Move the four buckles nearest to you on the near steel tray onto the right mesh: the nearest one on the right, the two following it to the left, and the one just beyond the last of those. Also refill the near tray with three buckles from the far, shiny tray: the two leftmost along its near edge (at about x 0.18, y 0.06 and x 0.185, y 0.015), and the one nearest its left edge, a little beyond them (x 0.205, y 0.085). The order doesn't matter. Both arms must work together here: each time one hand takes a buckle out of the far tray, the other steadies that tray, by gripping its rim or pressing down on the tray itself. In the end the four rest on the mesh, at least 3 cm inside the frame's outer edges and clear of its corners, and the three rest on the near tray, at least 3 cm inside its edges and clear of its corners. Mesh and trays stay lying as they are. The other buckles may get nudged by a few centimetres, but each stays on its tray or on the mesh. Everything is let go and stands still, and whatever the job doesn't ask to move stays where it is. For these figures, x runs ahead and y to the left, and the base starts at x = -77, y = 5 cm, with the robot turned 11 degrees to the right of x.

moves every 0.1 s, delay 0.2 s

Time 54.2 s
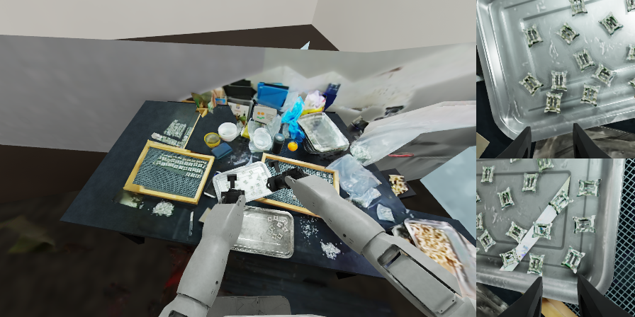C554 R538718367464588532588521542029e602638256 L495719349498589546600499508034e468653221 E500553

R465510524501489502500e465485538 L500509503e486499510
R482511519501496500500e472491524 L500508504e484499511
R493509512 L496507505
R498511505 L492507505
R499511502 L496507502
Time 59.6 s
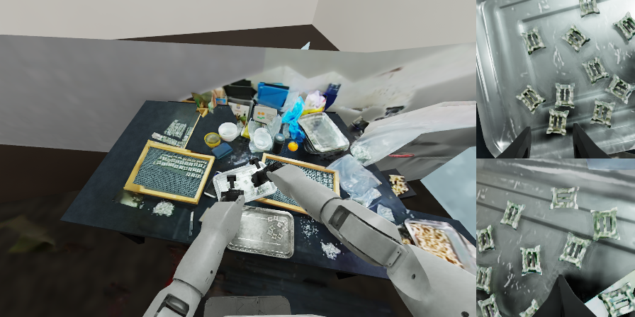C554 R519731379455586526578523558000e578630277 L494726353497589546600500509034e462652228 E500553

R501502498
R502503498
R502503497
R501503497
R501503497
R501503497
R501503497
R501503497
R501503497
R501503497
R501503497
R501503497 L501502500
R501503497 L502506500
R501503497 L502508501
R501503497 L504508501
R501503497 L504506502e494498507
R501503497 L504504502e493498507
R501503497 L500501502
R501503497 L496500502
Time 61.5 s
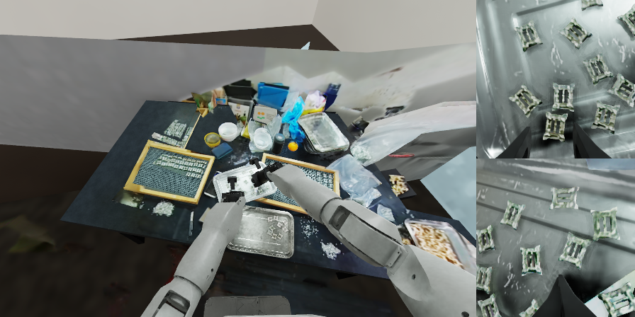C554 R519731379455586526578523558000e578630277 L496729353497589545600499508034e461652229 E500553

R501503497 L498500500
R501503497
R501503497
R501503497
R501503497
R501503497
R501503497 L500501501
R501503497 L500503502
R501503497 L500504501
R501503497 L501503502
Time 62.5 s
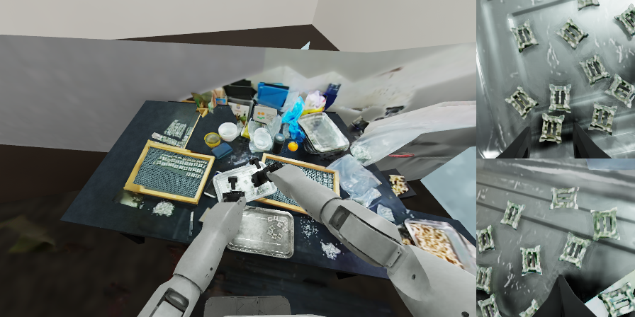C554 R519731379455586526578523558000e578630277 L495730353497589545600500508034e460652230 E500553

R501503497 L502502502
R501503497 L503503501e494498505
R501503497 L503501501e493499505
R501503497
R501503497 L497501501
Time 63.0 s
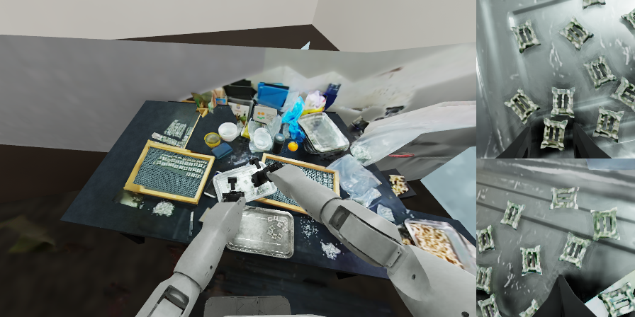C554 R519731379455586526578523558000e578630277 L496732353497589545600499509034e460652232 E500553

R501503497 L498502501
R501503497 L499503501
R501503497 L500503501
R501503497 L500502501
R501503497 L501502500e494499504
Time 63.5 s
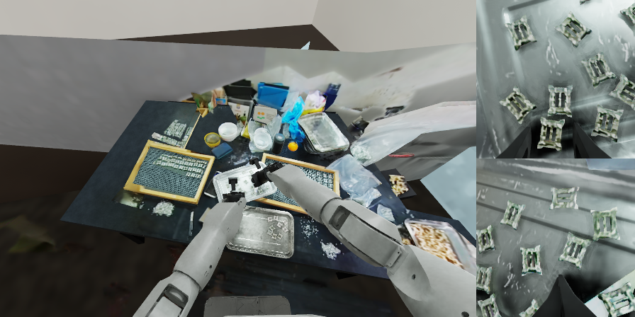C554 R519731379455586526578523558000e578630277 L495733353496589545600500509034e459651232 E500553

R501503497 L502503500e494499504
R501503497 L499503501
R501503497 L499504501
R501503497 L500500500
R501503497 L500500500
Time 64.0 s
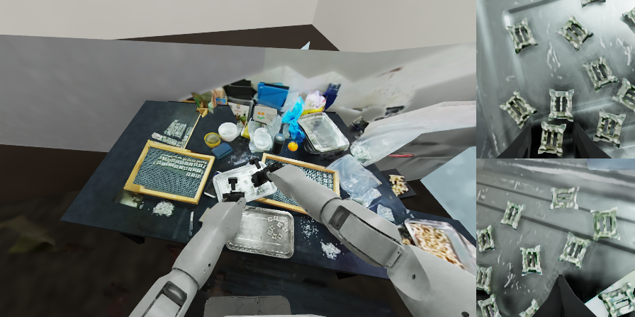C554 R519731379455586526578523558000e578630277 L495733354496589546600500509034e457651234 E500553

R501503497
R501503497
R501503497 L501502499
R501503497 L501503499
R501503497 L500502499
R501503497
R502503497 L500502499
R501503497 L500502499
R501503497 L500502499
R501503497 L500502499
R501503497
R502503497 L500502499
R501503497 L500502499500500500477
R501503498 L500502499500500500477
R501503497 L498502499500500501487
R502503498 L499501500500500500492
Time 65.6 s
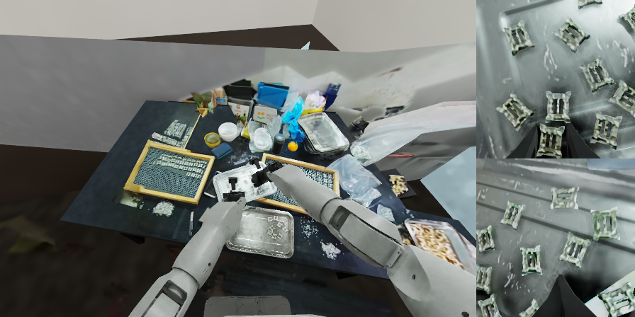C554 R519731379455586526578523558000e578630277 L496733355497589546600499509022e457651234 E500553

R501503498 L499501499500500500492
R501503498 L499501499500500500492
R502503498
R503503498
R502503498 L499494500
R501503498 L499488500
R501503497 L501474495500502501490
R502503498 L506462492501505501490
R501503497 L513464475501509501490
R501503497 L518474457501512502490
